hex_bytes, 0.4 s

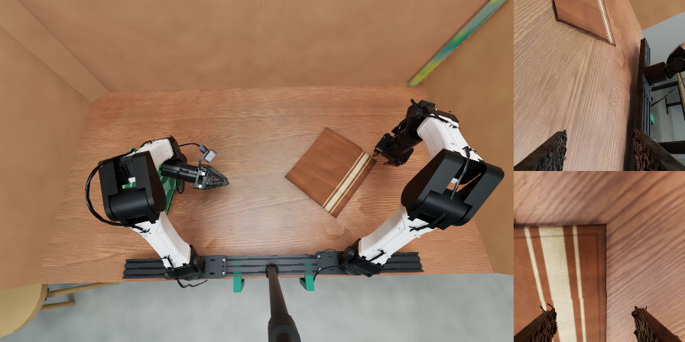R 449 711 298, 0 100 0, 76 0 -65, 41. L -123 662 199, 94 32 -14, 21 -84 -51, 43. Camera 782, -1 94 34, 100 2 0

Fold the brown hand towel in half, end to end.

82981DA1C7F98047E38D78008008008008008008BF
